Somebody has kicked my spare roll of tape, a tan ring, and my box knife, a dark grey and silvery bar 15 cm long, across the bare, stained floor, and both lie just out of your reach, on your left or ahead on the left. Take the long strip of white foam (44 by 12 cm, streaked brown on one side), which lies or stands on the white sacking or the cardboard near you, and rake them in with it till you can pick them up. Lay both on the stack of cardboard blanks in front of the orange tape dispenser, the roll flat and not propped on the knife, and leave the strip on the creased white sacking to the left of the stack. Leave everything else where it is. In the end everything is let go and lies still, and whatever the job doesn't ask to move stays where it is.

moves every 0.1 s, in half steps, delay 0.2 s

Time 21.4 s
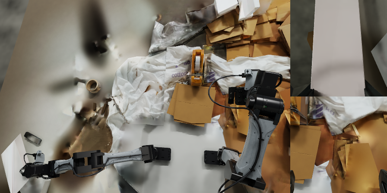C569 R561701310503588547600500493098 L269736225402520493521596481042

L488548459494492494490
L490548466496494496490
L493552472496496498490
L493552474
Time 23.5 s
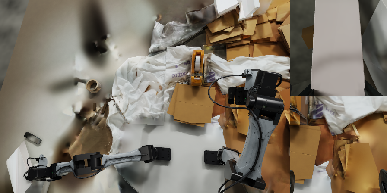C569 R561701310503588547600500493098 L267746218403523487525594478042

L549502547
L549498553500506498490
L548500566500510498490
L546506574502526500490
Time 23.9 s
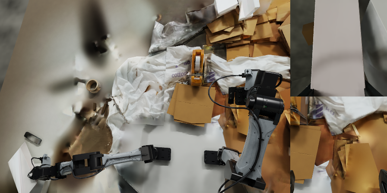C569 R561701310503588547600500493098 L273749219403520484523595481042

L546510578502540500490
L545512586504554500490
L547512590504562500490
L549508595502570498490
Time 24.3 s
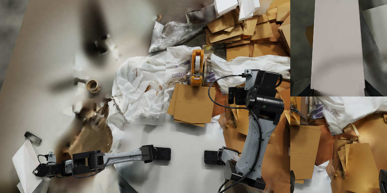C569 R561701310503588547600500493098 L278751223402518490520596480042

L553504595502572498490
L559498597500572498490
L566494601498572500490
L583490596498556500490
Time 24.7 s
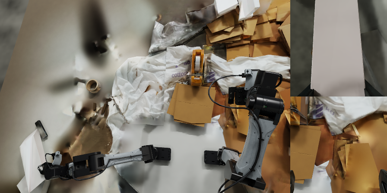C569 R561701310503588547600500493098 L283753229402518513515597480042

L597488595498542502490
L589486583498532500490
L588486577498522500490
L592484577498516502490
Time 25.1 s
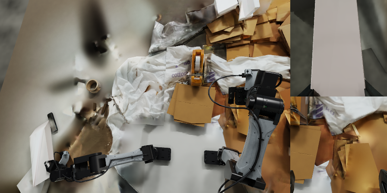C569 R561701310503588547600500493098 L293754236406518530511597478042

L592486577498512500490
L590486575498508500490
L592486573498506500490
L590488567500504500490
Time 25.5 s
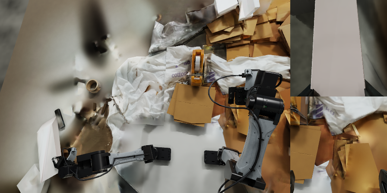C569 R561701310503588547600500493098 L305754242407517531510597477042

L590490565500502500490
L592490565500502500490
L581492558502502498490
L579492558502502498490
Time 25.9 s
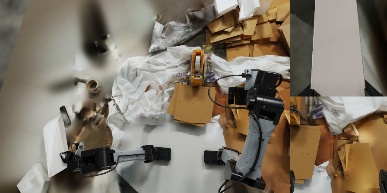C569 R561701310503588547600500493098 L318753248406517528510597476042

L583494558502502498490
L587494561502502498490
L585496561502502498490
L585496558502500498490
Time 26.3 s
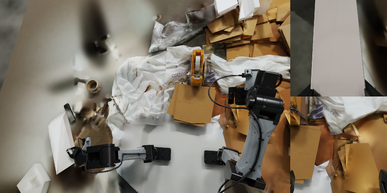C569 R561701310503588547600500493098 L329753254405517525511596476042

L585498556502500498490
L571496546
L554498537
L538498528
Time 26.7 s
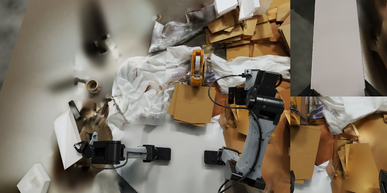C569 R561701310503588547600500493098 L339752260404517522512596476042

L531498524504506500490
L523488521504508500490
L517480517504508500490
L515436517514500501490
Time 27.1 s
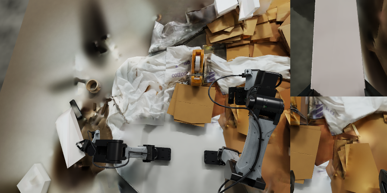C569 R561701310503588547600500493098 L342752262404517520512596476042

L515394517526494503490
L511398517523494509490
L505416518519498515490
L505458514515500509490
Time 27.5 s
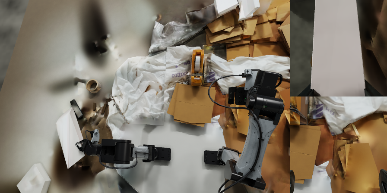C569 R561701310503588547600500493098 L343747262404521518517596480042

L509478516510502503490
L509478518508504504490
L509476518508504504490
L509476514506504506490
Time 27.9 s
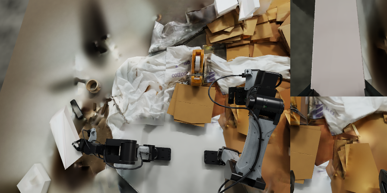C569 R561701310503588547600500493098 L343742262403518517515598484042

L506484508504502504490
L504498506
L504502504
L504504502
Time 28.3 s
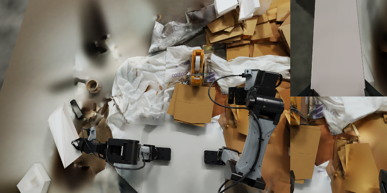C569 R561701310503588547600500493098 L343739264403515519513598487042

L504504500
L504504500
L504504500
L504504500
L502504500
hold
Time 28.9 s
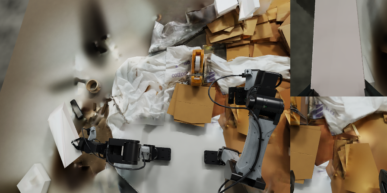C569 R561701310503588547600500493098 L344739264403515519513598487042

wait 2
L515508525510502493490
L531512552519504489490
L537514564525504485490
L537512562529500484490
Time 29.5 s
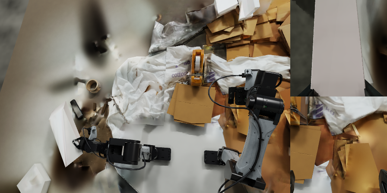C569 R561701310503588547600500493098 L346740268404517522515598489042

L537512560533498482490
L535514556533496482490
L537514556533496480490
L539512556533496478490
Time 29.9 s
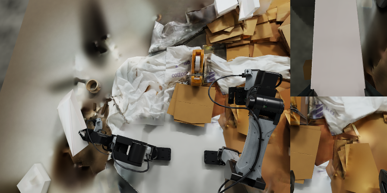C569 R561701310503588547600500493098 L353741280407521529522598500042

L539510554531496480490
L541502552529494480490
L545502552527494477490
L543496548527494477490
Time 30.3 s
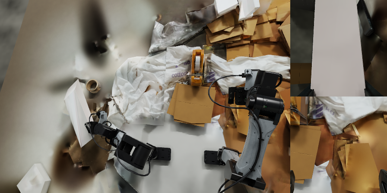C569 R561701310503588547600500493098 L360743292410527535533594513042

L543482548527494479490
L543472550527496479490
L539458552527496481490
L537448554529496480490
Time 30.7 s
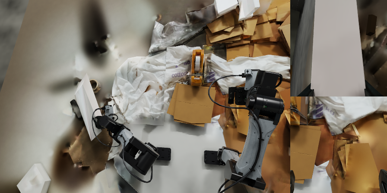C569 R561701310503588547600500493098 L371747301417539540549585519042

L543448554527498479490
L543450552525498479490
L547450552527498477490
L551452551527498475490
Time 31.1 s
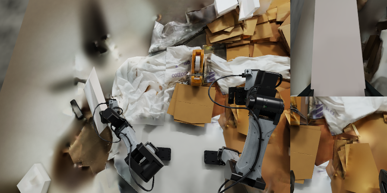C569 R561701310503588547600500493098 L382745309425548545562575523042

L549454547525498477490
L553456545525498475490
L558458543525498473490
L554460539523498475490
